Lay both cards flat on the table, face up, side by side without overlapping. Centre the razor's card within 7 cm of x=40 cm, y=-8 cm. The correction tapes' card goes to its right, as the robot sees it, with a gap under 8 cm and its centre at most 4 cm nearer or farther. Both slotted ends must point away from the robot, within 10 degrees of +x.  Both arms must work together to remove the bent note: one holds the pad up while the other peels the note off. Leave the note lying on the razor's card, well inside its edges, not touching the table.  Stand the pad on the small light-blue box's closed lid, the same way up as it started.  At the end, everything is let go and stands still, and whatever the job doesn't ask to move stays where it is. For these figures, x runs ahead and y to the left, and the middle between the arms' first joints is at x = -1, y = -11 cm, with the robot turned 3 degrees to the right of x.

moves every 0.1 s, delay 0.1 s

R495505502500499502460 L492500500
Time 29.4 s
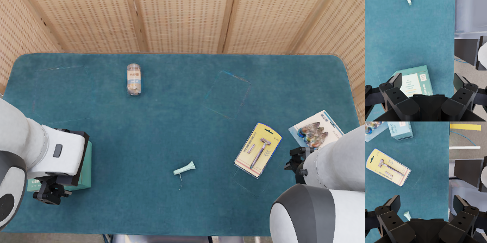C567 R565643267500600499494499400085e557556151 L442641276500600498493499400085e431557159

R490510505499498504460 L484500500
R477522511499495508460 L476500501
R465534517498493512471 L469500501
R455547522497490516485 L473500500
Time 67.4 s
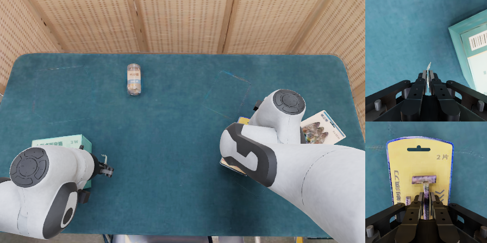C567 R554703310498600501591502458010e554560226 L442690290506598520404500529004e427549199

R429493471500486498490
R432492473501486497490
R433492474501486497490
R433491475501486497490
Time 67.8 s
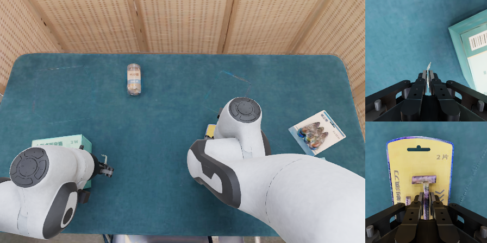C567 R531704304498600499596502474010e549559224 L442690290506598520404500529004e427549199

R433492476501486498490
R433492478502486498490
R442499482502487497490
R450507486502488497490
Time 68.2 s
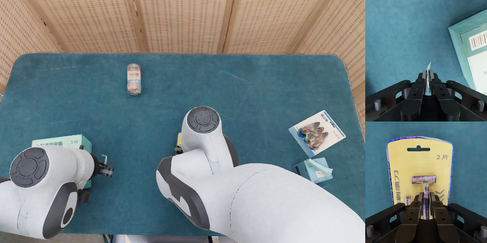C567 R509703298497600499599503490010e543560223 L442690290506598520404500529004e427549199

R470520492501493497490
R485531497501497497490
R497532501501500497490
R502528503501501497490
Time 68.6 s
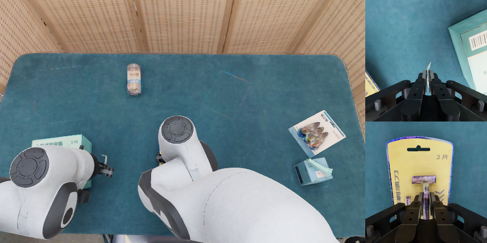C567 R500709295497600499600503497010e539562225 L442690290506598520404500529004e427549199

R502521503501502497490
R503514503502502497490
R503507503502502497490
R503503502502501497490
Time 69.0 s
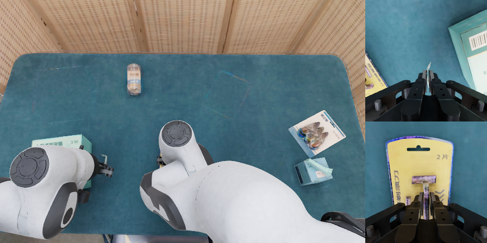C567 R500714295497600499600503497010e538565230 L442690290506598520404500529004e427549199

R504502502501501497526
R504502502501501497526
R504502502501501497526
R504502501501501497516
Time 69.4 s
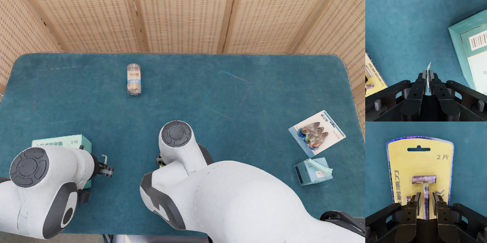C567 R499715295497600499600503497031e537566230 L442690290506598520404500529004e427549199

R504491501501501497505
R504479501501501497500
R509461502501502498540
R515445501501502497540
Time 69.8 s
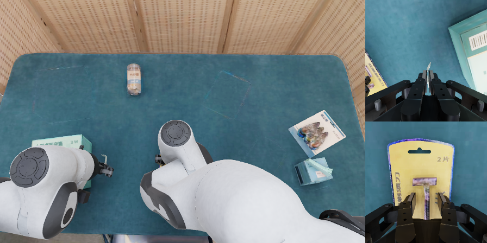C567 R499713297498600500600502497037e538565229 L442690290506598520404500529004e427549199

R537446503500507497540
R557454506500512498536
R575470507500515498524
R583484506499516498513
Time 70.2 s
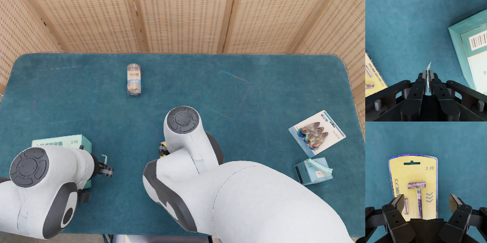C567 R510701302499600501599501489083e544560224 L442690290506598520404500529004e427549199

R582493504499516499500
R578495504498515499500
R573494505499514500500
R571493506499514501500
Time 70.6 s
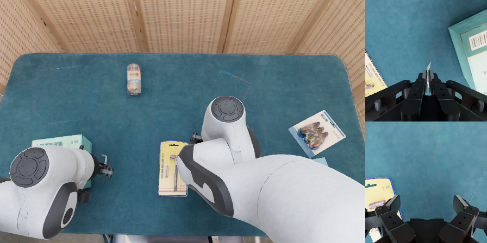C567 R532701307501600501597500474085e550559224 L442690290506598520404500529004e427549199

R570493507499514501500
R570493508499514501500
R569494511499514501500
R568495513499514501500
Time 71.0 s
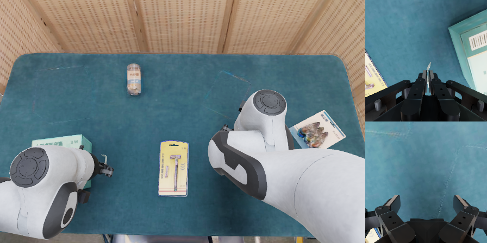C567 R557700311501600502591500458085e556559225 L442690290506598520404500529004e427549199

R568498515498514501500
R568501516498514501500
R568502517498514501500
R569503518498514501500
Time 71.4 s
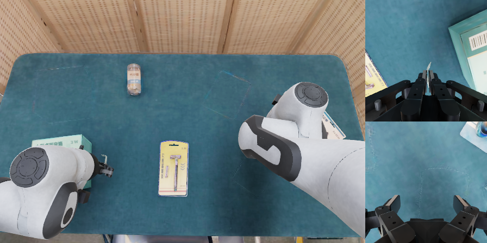C567 R579699316501600502583500445085e562561228 L442690290506598520404500529004e427549199

R569503518498514501500
R568502519498514501500
R568502519498514502500
R568502520498514502500
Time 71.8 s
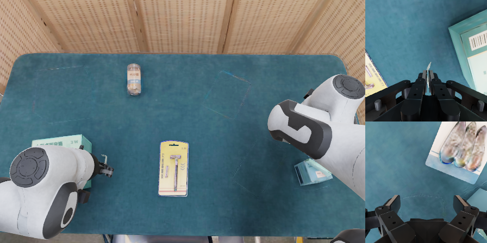C567 R601700321501600502574500433085e568565233 L442690290506598520404500529004e427549199

R568502520498514502500
R569501521498514502500
R561501519498513501500
R553501518499511501500
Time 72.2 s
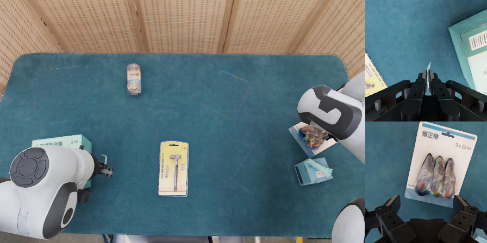C567 R623700326501600501563500423085e575572239 L442690290506598520404500529004e427549199

R537501514499508501500
R525500511499507502500
R511498507498505502500
R503496504499503502500
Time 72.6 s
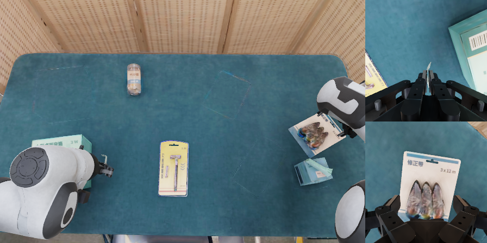C567 R634702329501600501558500419085e579577243 L442690290506598520404500529004e427549199

R499495501499502501500
R498495499
R497495498
R497495498
R497495498
R497495498
R497495498
R497495498
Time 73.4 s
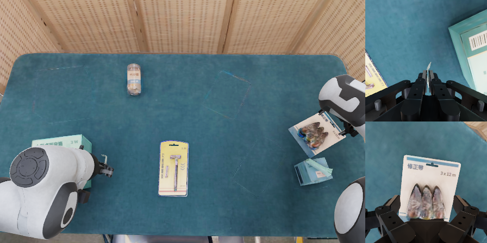C567 R634702330501600501558500419085e580578244 L442690290506598520404500529004e427549199

R498495499
R499496499
R499496499
R499497498
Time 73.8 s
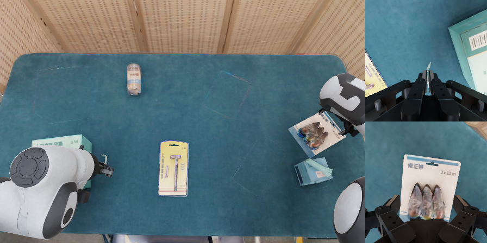C567 R634701330500600500558500418085e580578244 L442690290506598520404500529004e427549199

R499498498
R499498498
R499498498
R499498498
R498498498
R498498498
R498498499
R499498498
R499498498
R499498498
R499498498
R499498498
R500509500
R501519501
R501529502
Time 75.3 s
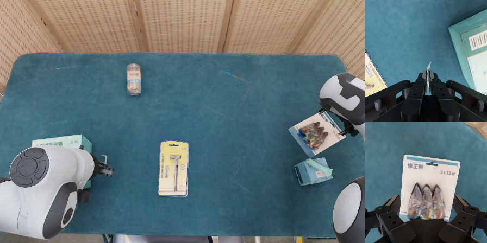C567 R634701330500600500557500418085e580578244 L442690290506598520404500529004e427549199

R502536503
R503537505
R504531508
R502525508
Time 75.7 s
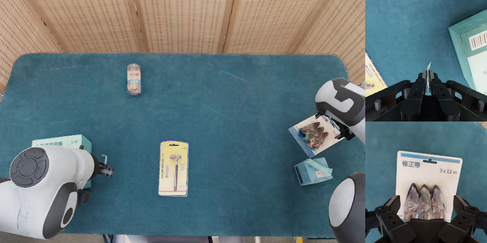C567 R634709328500600498556499417085e580581246 L442690290506598520404500529004e427549199

R500520508
R499517507
R499515507
R498514505
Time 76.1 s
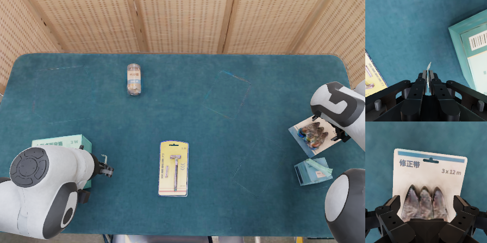C567 R633712329500600498556499417085e580583248 L442690290506598520404500529004e427549199

R496514503
R495514501
R495513500
R496511501
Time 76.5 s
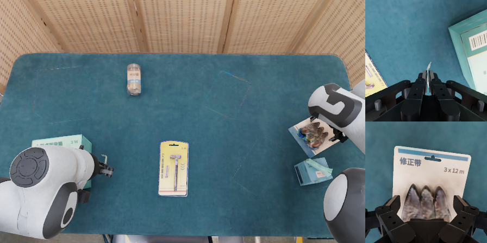C567 R632714328500600498557499418085e580583248 L442690290506598520404500529004e427549199

R498509502
R499507503
R499507503
R499507503
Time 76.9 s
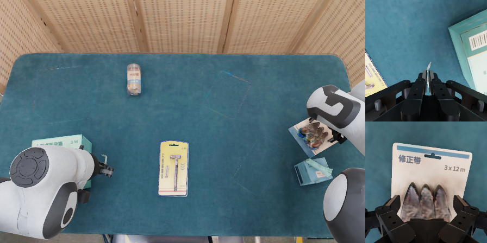C567 R631715328500600499557499418085e580583248 L442690290506598520404500529004e427549199

R499507502
R500506502
R500505502
R500505502
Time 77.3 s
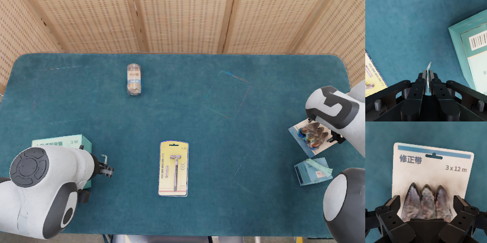C567 R631715328500600499557499418085e580583248 L442690290506598520404500529004e427549199

R501504502
R501504502
R501504502
R501504502
R501504502
R501504501
R501503501
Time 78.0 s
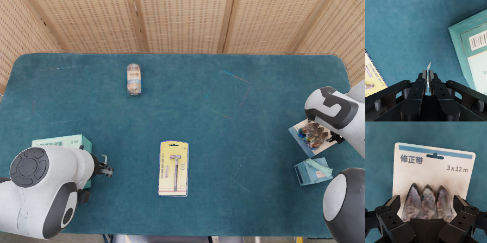C567 R631716329501600500557500418085e580583248 L442690290506598520404500529004e427549199

R501502500
hold
hold
hold
R501500501500500501460
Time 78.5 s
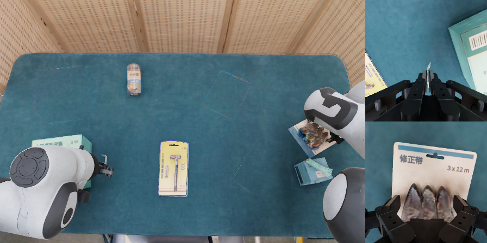C567 R631716329500600500557500418085e581584248 L442690290506598520404500529004e427549199

R501500501500500501460
R501500501500500501460
R501500501500500500460
R501500501500499500460
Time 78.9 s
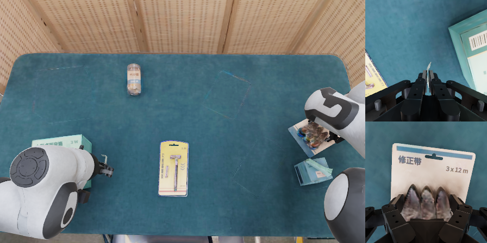C567 R631716328500600500556500417072e581584248 L442690290506598520404500529004e427549199

R501500501500499500460
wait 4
R501489501
R501479501
R497464501
R493451499
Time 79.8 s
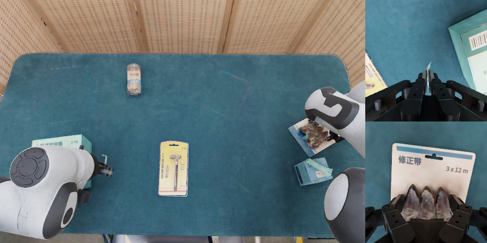C567 R632715330501600502557501418072e580583247 L442690290506598520404500529004e427549199

R474451496498493501490
R455456494497487500490
R436470491497482500490
R423482489497479499490
